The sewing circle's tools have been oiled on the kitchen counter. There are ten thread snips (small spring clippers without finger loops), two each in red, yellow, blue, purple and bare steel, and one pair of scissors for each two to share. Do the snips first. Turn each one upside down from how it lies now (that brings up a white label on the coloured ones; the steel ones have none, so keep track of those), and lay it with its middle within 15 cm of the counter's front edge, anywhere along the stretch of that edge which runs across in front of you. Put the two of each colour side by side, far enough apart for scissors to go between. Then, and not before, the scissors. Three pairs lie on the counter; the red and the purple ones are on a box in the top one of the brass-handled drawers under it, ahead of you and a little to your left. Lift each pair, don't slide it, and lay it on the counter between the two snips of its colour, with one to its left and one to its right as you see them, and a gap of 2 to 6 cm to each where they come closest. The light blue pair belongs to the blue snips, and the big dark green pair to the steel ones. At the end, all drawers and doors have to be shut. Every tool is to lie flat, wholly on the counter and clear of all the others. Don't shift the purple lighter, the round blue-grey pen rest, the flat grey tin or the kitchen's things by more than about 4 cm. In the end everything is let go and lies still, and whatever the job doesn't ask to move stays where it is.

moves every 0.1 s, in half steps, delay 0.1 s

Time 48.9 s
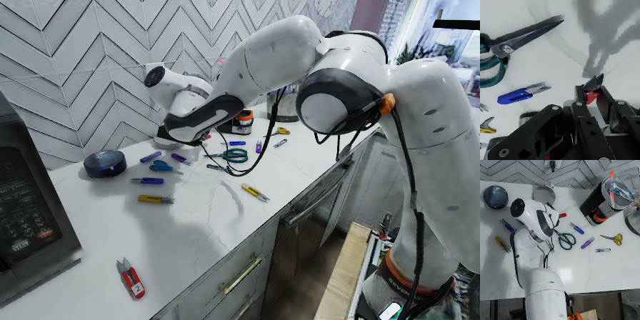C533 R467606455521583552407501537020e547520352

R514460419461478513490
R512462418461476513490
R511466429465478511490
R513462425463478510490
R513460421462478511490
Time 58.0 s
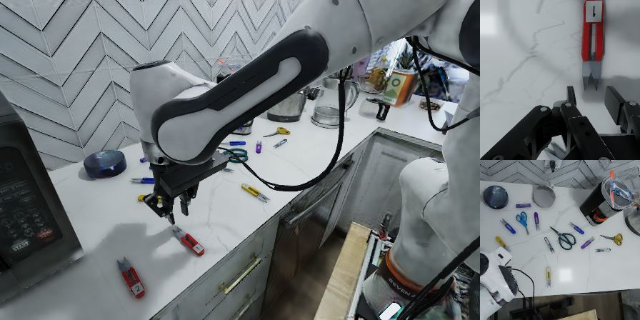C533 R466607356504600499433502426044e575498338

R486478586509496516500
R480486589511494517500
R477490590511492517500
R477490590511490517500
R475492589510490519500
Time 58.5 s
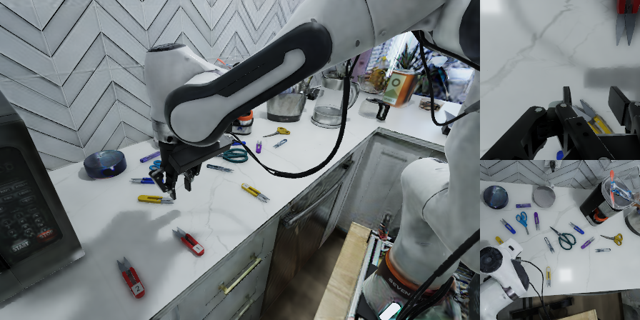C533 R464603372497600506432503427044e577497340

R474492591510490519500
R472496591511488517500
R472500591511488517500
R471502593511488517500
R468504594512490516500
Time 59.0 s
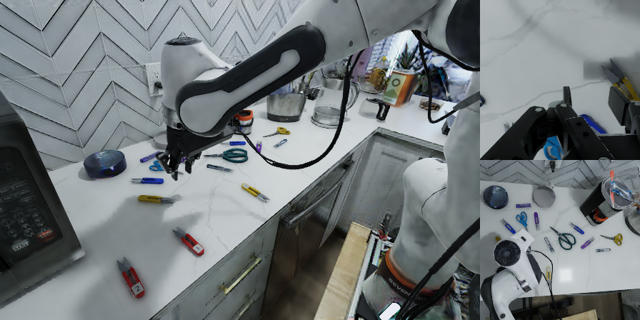C533 R461601389488598512434501425044e577497342

R467506596512490516500
R465506595512490516500
R464508597512490516500
R464508597511490517500
R463508598513490518500
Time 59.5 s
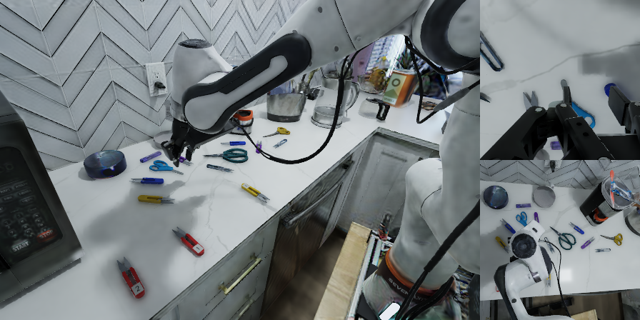C533 R458601405480596519435502424044e574499345

R464510597511490517500
R465510595511490517500
R470508568506492514500
R471508564506492514500
R471508559506492514500
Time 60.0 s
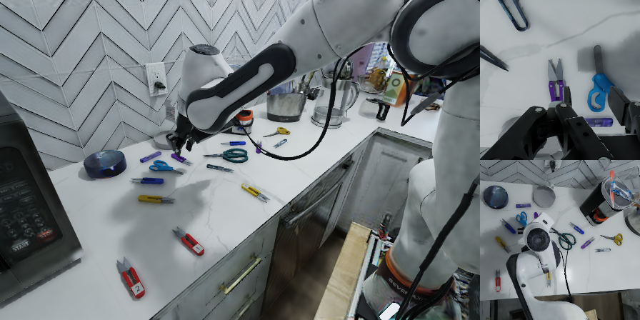C533 R455602420474593524437502422044e570502349

R472506557506492514500
R475508546505494512500
R478508541505494512500
R477510535507492513500
R480510533506492514500
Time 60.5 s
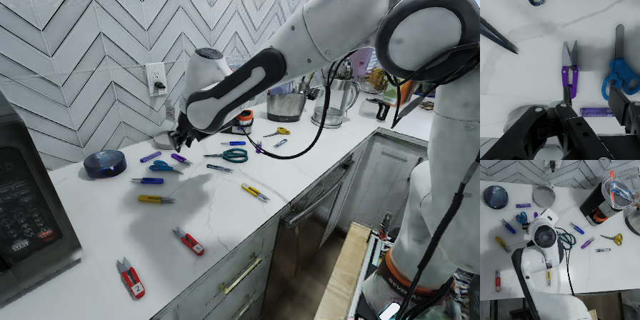C533 R452603428469591527439502421044e567504351

R481510531507494513500
R485510528505494512500
R484508526505494512500
R484506526505494512500
R485506524505494512500
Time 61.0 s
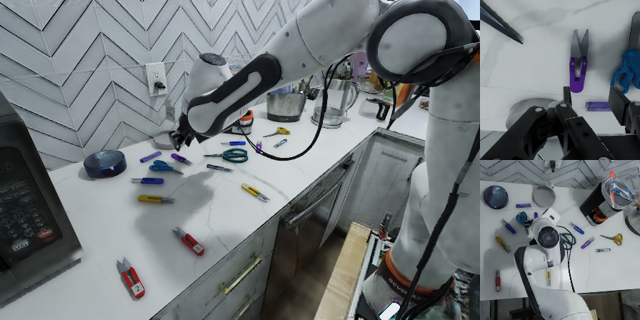C533 R451604432466589529439502421044e566505352

R488504518503494511500
R489504512502494508500
R491502509502496508500
R490500506502496508500
R490500506501496507500
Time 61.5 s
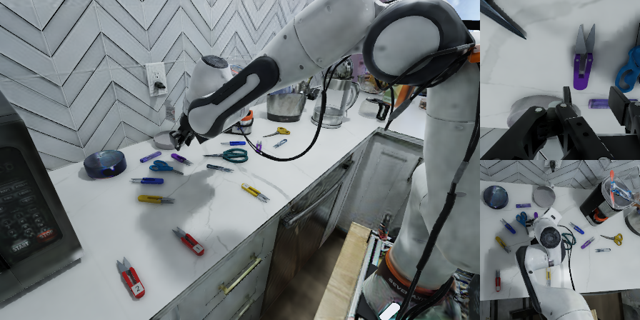C533 R451604433464588530440502420044e565505353

R492502507501496507500
R494504506502496505500
R497504505
hold
hold
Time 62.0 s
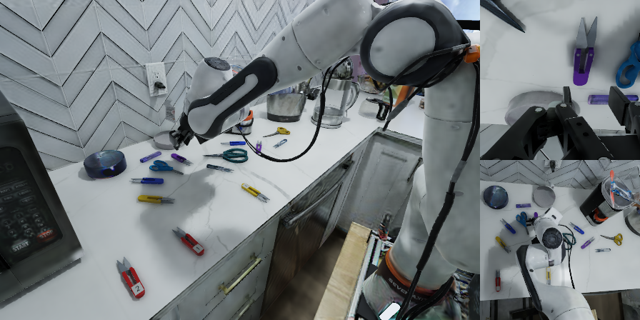C533 R449605435461587530441501419044e565506354

R502498496
R504498497
R504498497
R504498497
R504498497
R504498497
R504498497
R504518497509500514500
R504538497518500526500
R507560495525500534500
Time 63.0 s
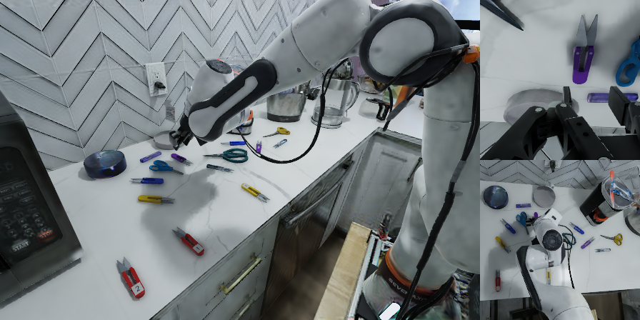C533 R449605435455583533441500419044e563507355

R508574493528498537500
R505568496523498533500
R502558501520500526500
R495536504512500516500
R491520504507500508500
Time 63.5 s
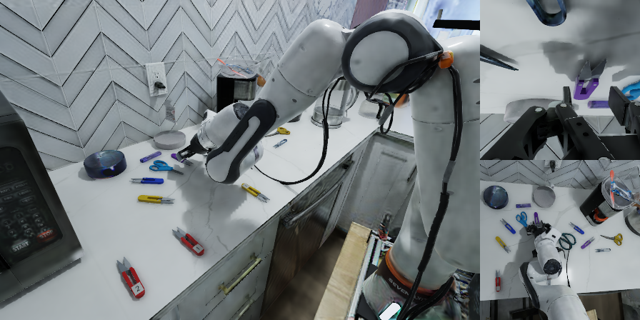C533 R451616433440567544441501419044e559510357

R487508502
R487502502
R489502503
R489504503
R489506503
R491506504
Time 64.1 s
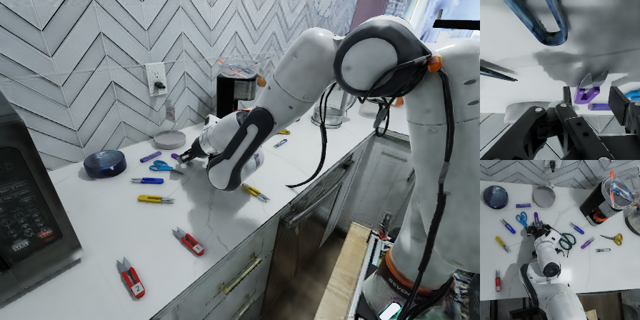C533 R451617433439565545441501419044e557512358

R491506504500500500460
R494506503500500500460
R496504503500500500460
R499502502500500500470
R502502501500500500480
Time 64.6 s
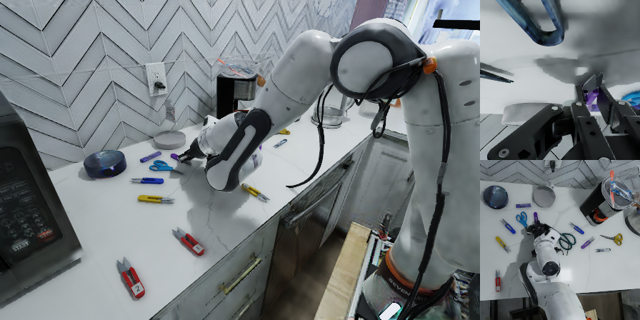C533 R450617434439565545441500419020e557513359

R502502501500500500480
R503502499500500500481
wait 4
R503476499499498497490
R504452500
R517436502490492485490
R533426502479484471490
R546430504479484468490
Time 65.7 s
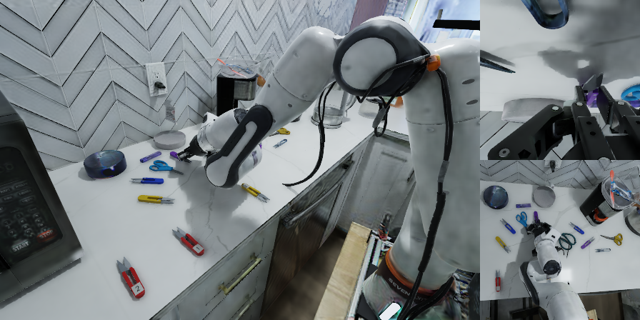C533 R450613434441571539445499417020e562510360

R553436510484488471490
R554454506491490475490
R540476494492490480490
R530488487493490483490
R529492488492492485490
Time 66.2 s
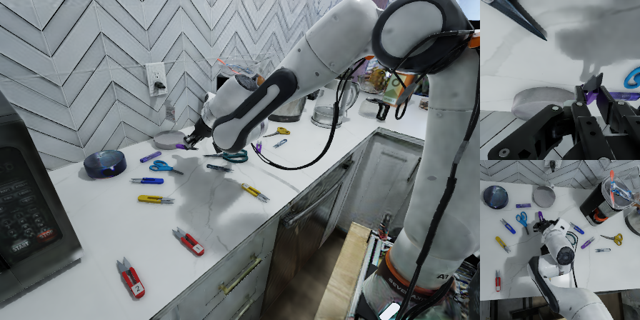C533 R456606437447579531450500414020e574504363

R529490493492494485490
R530486495494496486490
R523486494495498488490
R518488492496498491490
R515490490498498492490
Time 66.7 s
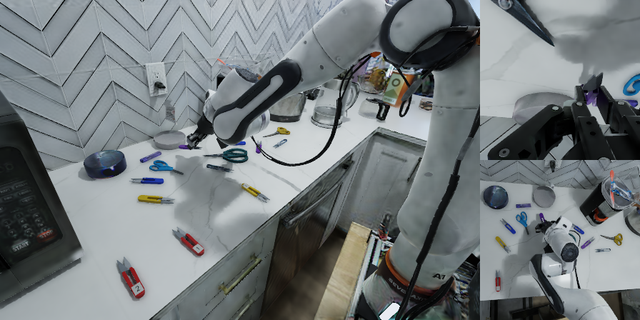C533 R458606437449582528452500412020e576503364

R515492490498500492490
R514492491497500494490
R514492491497500494490
R513490493
R509492496
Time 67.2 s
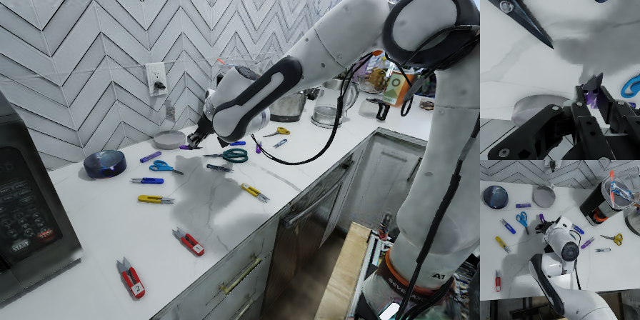C533 R459605436451583527452500412020e577503363

R506496497
R504500497
R503504499
R503506499
R502506501
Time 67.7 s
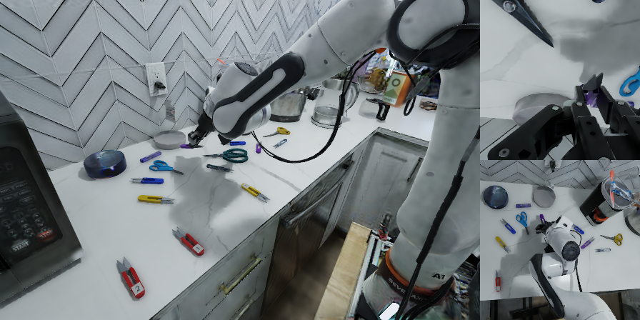C533 R460604436452584527452500412020e578502362

R500504500
hold
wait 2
R526492507496496491490
R554484513492490482490
R573476516488488476490
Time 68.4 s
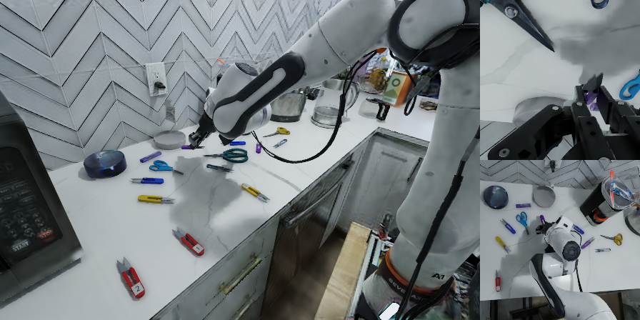C533 R465605436456587523454500411020e579501361

R584462522487488473490
R587458519488486471490
R586460517488486471490
R586464517488486471490
R587466519488486471490
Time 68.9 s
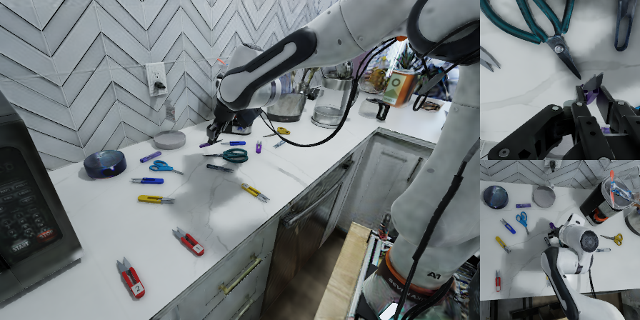C533 R482600439472595512463500407020e584498357

R588468522490486472490
R592470527491486470490
R595474530492486468490
R596476533493486467490
R597480534494486465490
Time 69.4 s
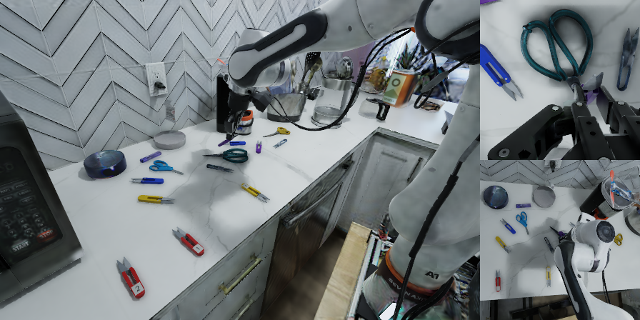C533 R497597441487599502471498404020e587497356

R601482536497486464490
R598484537497486464490
R599488539497486464490
R601492540497486464490
R597496543498488465490
